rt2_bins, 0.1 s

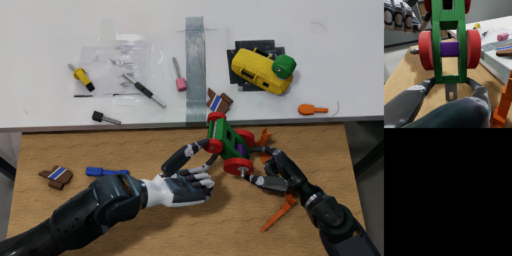R 453 -128 5, 7 98 -20, 98 -10 -15, 52, tips 0 96 172, 1 164 187, -13 98 116, -31 103 119, -51 105 116. L 440 -41 133, 85 -51 14, -13 -46 -88, 42, tips 36 87 176, 37 145 185, 37 94 119, 53 96 115, 70 102 111. Camera 126 -17 905, 42 2 -91, 4 -100 0

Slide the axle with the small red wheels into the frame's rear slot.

0 128 128 128 128 128 128 250 128 128 128 128 128 128 128 128 128 128 128 128 128 128 128 128 128 128 128 128 128 106 128 128 128 128 128 128 128 128 128 128 128 128 128 128 128
